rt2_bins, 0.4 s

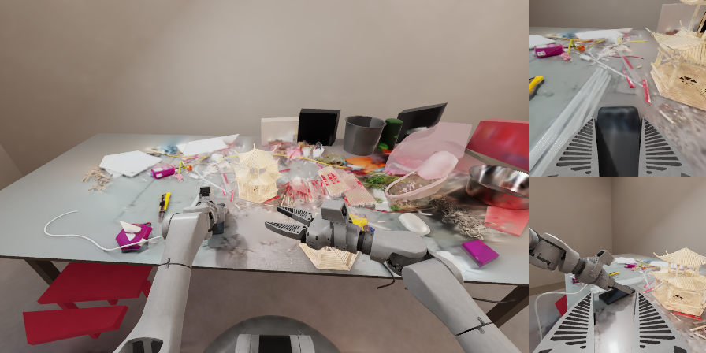R 363 -1 155, 49 85 -16, 87 -50 -1, 67. L 545 242 20, 80 11 -59, 14 -99 0, 74. Base. Camera -118 24 612, 84 1 -54, 2 -100 0

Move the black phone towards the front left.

0 129 128 129 128 127 128 109 127 128 136 128 128 128 110 128 128 128
